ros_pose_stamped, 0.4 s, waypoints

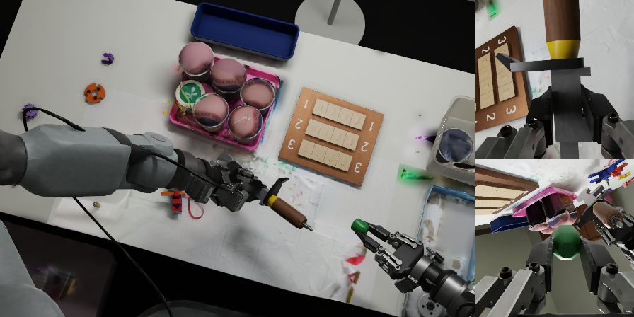R 325 -166 152, 40 85 -34, -78 51 36, 26. L 353 51 108, 15 -64 -75, -89 25 -39, 24. Camera 142 42 1317, 22 6 -97, 26 -97 0
right_pose: {position: {x: 0.3248, y: -0.1662, z: 0.1518}, orientation: {x: -0.294, y: 0.762, z: 0.397, w: 0.418}}
right_gripper: {position: 0.0257}
left_pose: {position: {x: 0.3533, y: 0.0515, z: 0.1078}, orientation: {x: 0.514, y: -0.781, z: 0.331, w: 0.123}}
left_gripper: {position: 0.0240}

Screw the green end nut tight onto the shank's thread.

right_pose: {position: {x: 0.2995, y: -0.1311, z: 0.1645}, orientation: {x: -0.295, y: 0.763, z: 0.396, w: 0.418}}
right_gripper: {position: 0.0000}
left_pose: {position: {x: 0.3534, y: 0.0514, z: 0.1079}, orientation: {x: 0.514, y: -0.781, z: 0.331, w: 0.124}}
left_gripper: {position: 0.0000}
